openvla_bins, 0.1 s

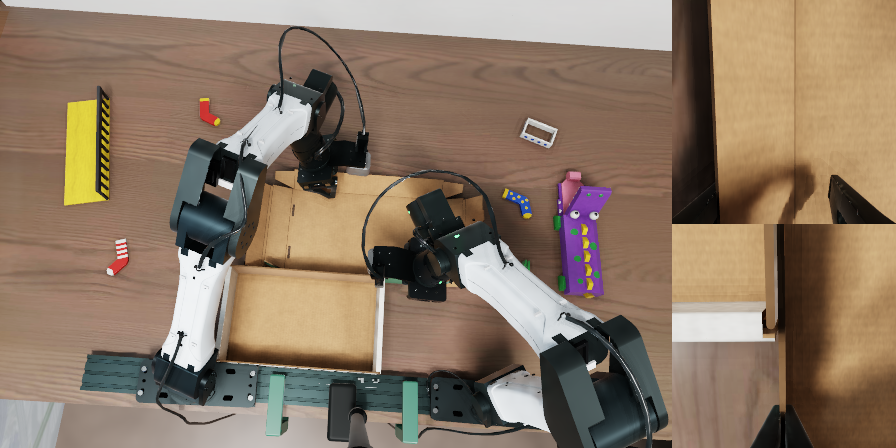R 131 99 897, -24 29 93, 7 -95 31, 2. L -10 -79 978, 30 47 83, -6 88 -48, 47. Camera 925, 1 -31 -95

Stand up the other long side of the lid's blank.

128 128 128 128 128 128 0 128 128 127 134 129 128 81
